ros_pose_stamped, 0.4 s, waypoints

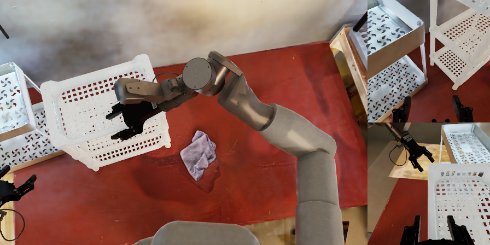R 346 181 354, -24 83 -50, 96 28 0, 46. L 253 450 253, 75 -28 -60, -35 -94 0, 70. Camera 106 21 1084, 31 -1 -95, -4 -100 0
right_pose: {position: {x: 0.3460, y: 0.1815, z: 0.3536}, orientation: {x: -0.519, y: -0.693, z: -0.301, w: 0.399}}
right_gripper: {position: 0.0461}
left_pose: {position: {x: 0.2529, y: 0.4498, z: 0.2530}, orientation: {x: 0.879, y: -0.161, z: 0.441, w: 0.080}}
left_gripper: {position: 0.0702}

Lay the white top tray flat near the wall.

right_pose: {position: {x: 0.3466, y: 0.1816, z: 0.3401}, orientation: {x: -0.518, y: -0.694, z: -0.303, w: 0.399}}
right_gripper: {position: 0.0295}
